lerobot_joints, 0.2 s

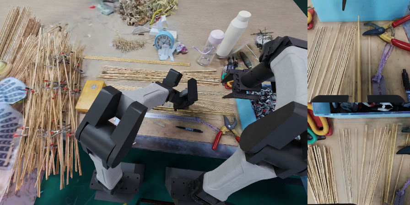R joints -22 116 111 -74 -4 68, 403 -269 144, 19 1 -98, -98 -1 -19, 73. L joints -27 113 70 -13 47 48, 345 -128 40, 1 -83 -56, -100 0 -2, 1. Camera 75 10 598, 45 5 -89, 10 -100 0
{"right_j1.pos": -21.6, "right_j2.pos": 116.5, "right_j3.pos": 110.6, "right_j4.pos": -74.3, "right_j5.pos": -4.1, "right_j6.pos": 68.3, "right_grip.pos": 99, "left_j1.pos": -27.0, "left_j2.pos": 113.0, "left_j3.pos": 70.2, "left_j4.pos": -12.5, "left_j5.pos": 47.1, "left_j6.pos": 48.1, "left_grip.pos": 1}

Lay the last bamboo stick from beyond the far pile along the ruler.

{"right_j1.pos": -21.6, "right_j2.pos": 116.5, "right_j3.pos": 110.6, "right_j4.pos": -74.3, "right_j5.pos": -4.1, "right_j6.pos": 68.3, "right_grip.pos": 100, "left_j1.pos": -26.9, "left_j2.pos": 115.1, "left_j3.pos": 70.2, "left_j4.pos": -12.6, "left_j5.pos": 47.3, "left_j6.pos": 48.1, "left_grip.pos": 20}
